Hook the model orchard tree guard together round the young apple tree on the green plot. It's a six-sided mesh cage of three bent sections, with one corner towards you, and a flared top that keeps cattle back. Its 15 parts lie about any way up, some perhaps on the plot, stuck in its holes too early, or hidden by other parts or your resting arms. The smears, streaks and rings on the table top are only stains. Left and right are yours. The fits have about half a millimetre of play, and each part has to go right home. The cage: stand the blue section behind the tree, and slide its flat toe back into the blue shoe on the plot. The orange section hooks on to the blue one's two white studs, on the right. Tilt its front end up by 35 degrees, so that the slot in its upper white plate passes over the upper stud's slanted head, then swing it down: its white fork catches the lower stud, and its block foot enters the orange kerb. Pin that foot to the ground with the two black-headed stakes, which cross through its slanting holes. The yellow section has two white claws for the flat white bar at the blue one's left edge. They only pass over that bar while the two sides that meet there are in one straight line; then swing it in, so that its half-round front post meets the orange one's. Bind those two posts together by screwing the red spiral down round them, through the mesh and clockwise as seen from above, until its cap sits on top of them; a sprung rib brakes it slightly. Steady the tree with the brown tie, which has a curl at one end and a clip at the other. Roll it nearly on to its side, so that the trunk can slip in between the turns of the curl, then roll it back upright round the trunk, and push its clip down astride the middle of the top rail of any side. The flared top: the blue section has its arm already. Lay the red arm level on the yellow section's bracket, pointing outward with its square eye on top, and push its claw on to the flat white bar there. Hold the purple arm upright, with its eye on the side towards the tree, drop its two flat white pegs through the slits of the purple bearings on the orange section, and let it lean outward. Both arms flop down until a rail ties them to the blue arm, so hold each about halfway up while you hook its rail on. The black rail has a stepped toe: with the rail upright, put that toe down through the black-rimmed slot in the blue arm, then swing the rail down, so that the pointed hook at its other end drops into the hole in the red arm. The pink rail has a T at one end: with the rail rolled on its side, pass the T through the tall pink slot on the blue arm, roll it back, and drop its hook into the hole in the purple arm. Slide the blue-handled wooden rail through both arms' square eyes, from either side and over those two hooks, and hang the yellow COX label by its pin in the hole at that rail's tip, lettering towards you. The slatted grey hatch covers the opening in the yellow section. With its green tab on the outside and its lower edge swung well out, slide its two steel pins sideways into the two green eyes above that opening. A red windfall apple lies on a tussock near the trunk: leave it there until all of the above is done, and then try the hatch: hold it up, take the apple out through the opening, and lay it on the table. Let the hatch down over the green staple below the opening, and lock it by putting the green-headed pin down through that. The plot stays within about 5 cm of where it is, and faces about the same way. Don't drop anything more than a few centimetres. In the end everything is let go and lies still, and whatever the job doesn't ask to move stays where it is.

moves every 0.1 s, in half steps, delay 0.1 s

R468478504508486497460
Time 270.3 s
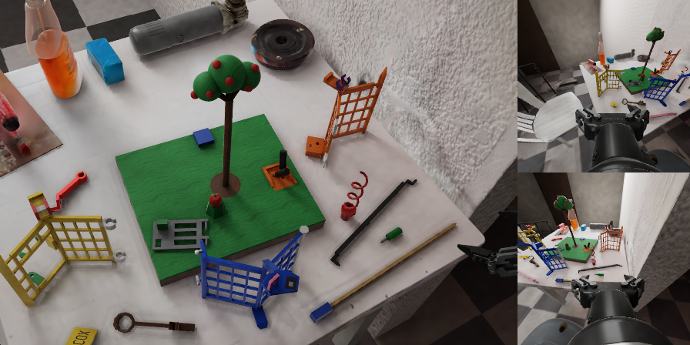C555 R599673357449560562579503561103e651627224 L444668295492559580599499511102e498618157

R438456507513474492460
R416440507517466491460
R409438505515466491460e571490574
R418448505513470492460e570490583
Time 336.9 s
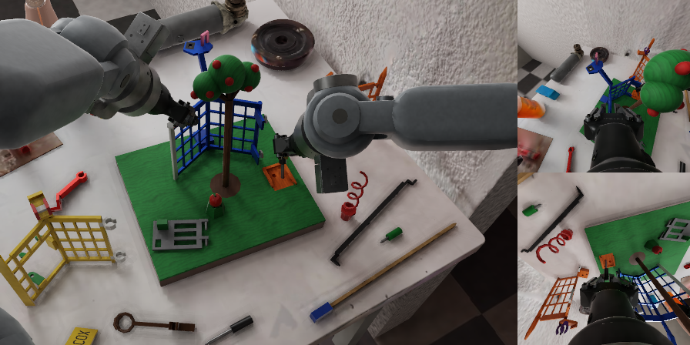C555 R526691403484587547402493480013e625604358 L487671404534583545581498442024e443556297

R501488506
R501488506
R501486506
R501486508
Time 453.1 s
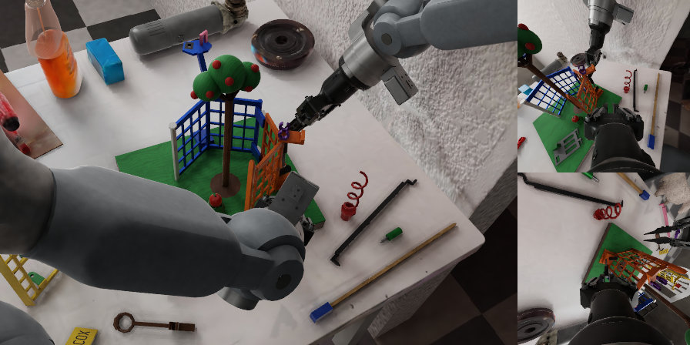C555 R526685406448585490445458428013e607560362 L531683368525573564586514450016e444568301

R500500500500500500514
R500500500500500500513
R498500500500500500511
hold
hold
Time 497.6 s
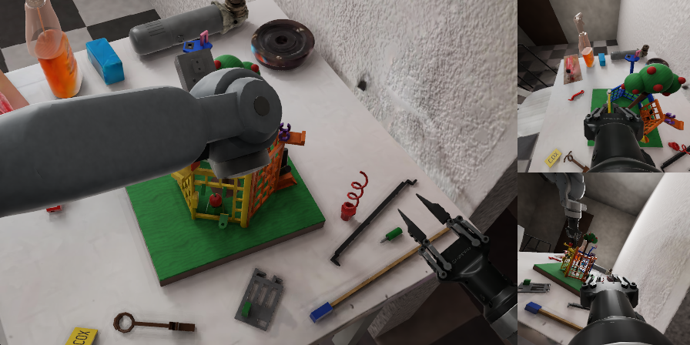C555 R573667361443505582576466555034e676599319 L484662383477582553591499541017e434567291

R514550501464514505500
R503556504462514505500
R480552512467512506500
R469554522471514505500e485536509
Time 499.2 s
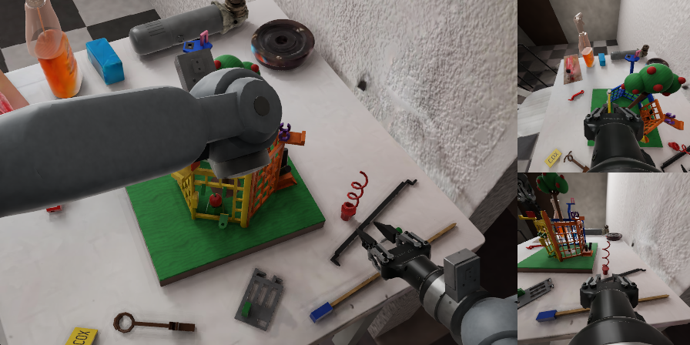C555 R564698370463547580591499542034e666613325 L484662383477582553591499541017e434567291

R493508505
R493508507498502500500
R497508505
R497502505
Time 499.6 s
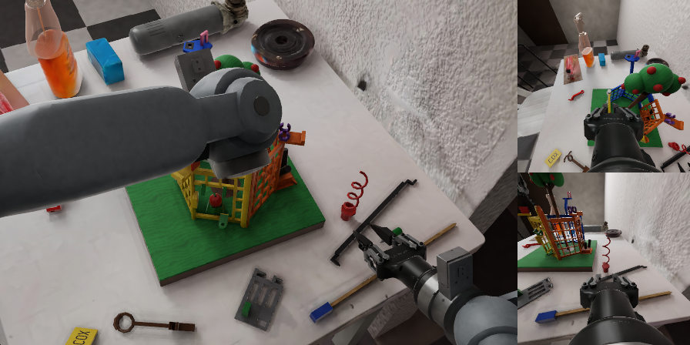C555 R563700370464549580591501541034e665615326 L484662383477582553591499541017e434567291

hold
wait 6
R491510516
R483518532
R486514533
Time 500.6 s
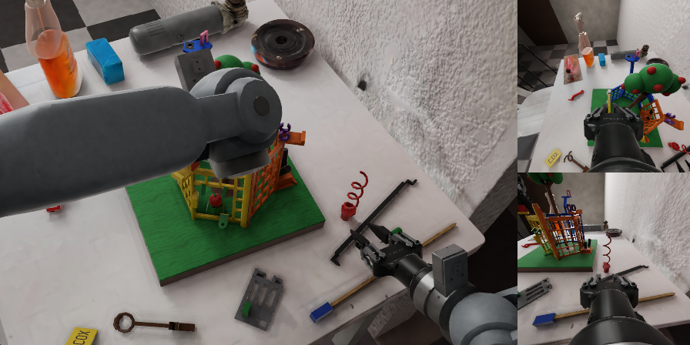C555 R561702374464549580591501541034e664616327 L484662383477582553591499541017e434567291

R491512528
R492512522
R491510520500500502500
R494506513
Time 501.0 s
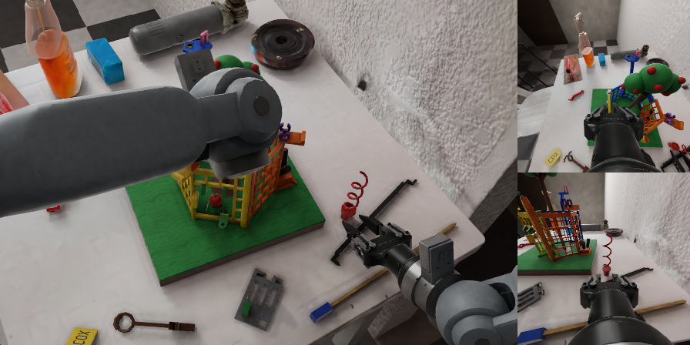C555 R559704378463549579591501541034e662618328 L484662383477582553591499541017e434567291

R496506511
R496506511
R496504511
R496504511
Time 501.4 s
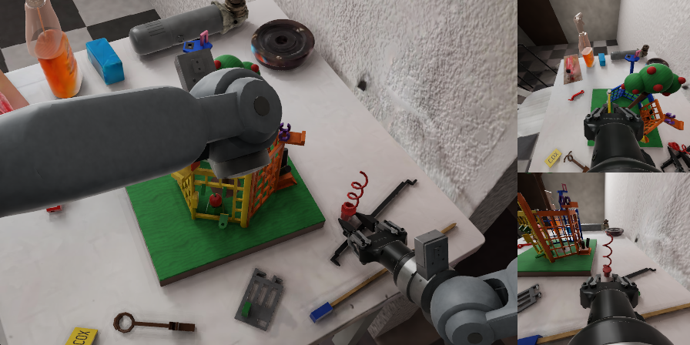C555 R559705380464548580591501541034e661618329 L484662383477582553591499541017e434567291

R496504509
R497504507
R499502504
R498502502500500500466
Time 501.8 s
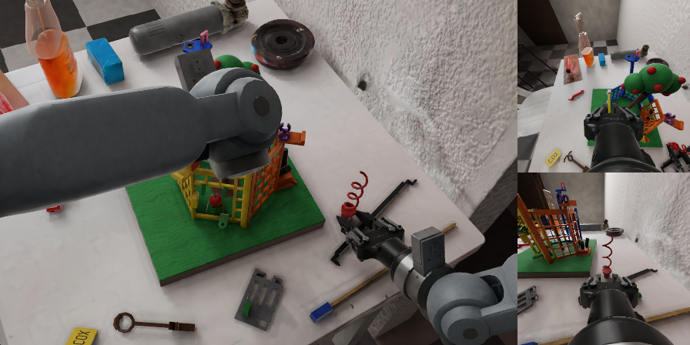C555 R558706382464548580591501541034e660619329 L484662383477582553591499541017e434567291

R500500502500500500466
R500500500500500500477
R500500500500500500481
R500500500500500500481
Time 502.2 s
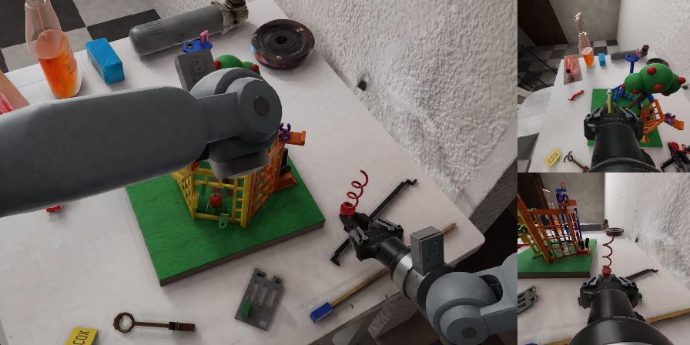C555 R558706382464549579591501541019e661618329 L483660383477581553591499541017e432565287

R500500500500500500481
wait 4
R502470500 L494458487508502501500
R502442500 L485414476516506501500
R496434503509500496490 L506424458521510502500
R490446502517498493490 L530460442519514505500
R489458498519498492490 L539486428513516506500
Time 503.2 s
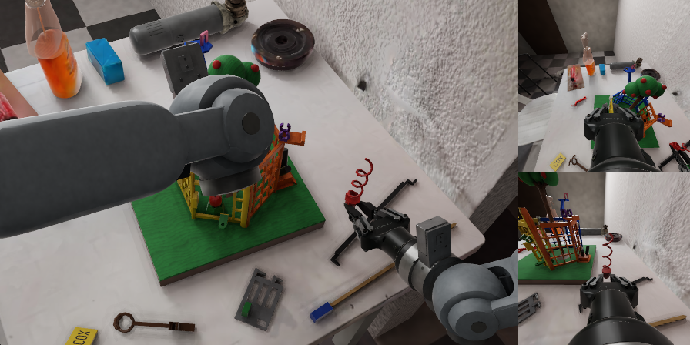C555 R558695383465544582591496541019e662616329 L484648376478573564593496536017e428563282

R491466496521498490490e493520493 L544500439512516510500
R489472496522498488490e490526492 L551520446513520514500
R493480495521498490490 L552532450510520512500
R493480497519498490490 L543542449506516511500e525496536
